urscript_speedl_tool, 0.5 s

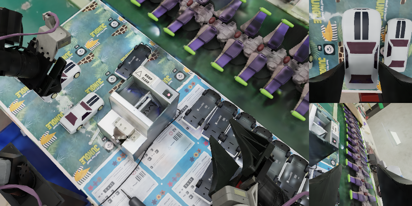R 128 515 157, -66 -10 75, 48 -81 32, 57. L -264 655 343, 35 86 38, 75 -1 -66, 52. Camera 758, 0 92 40, 100 0 0

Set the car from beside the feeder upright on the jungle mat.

speedl(in_tool([0.005, -0.005, 0.035, 0.22, 0.47, -0.97]), a=5) # right
rq_move(88) # right
speedl(in_tool([-0.033, -0.003, 0.070, 0.01, 0.00, 0.01]), a=5) # left
rq_move(149) # left
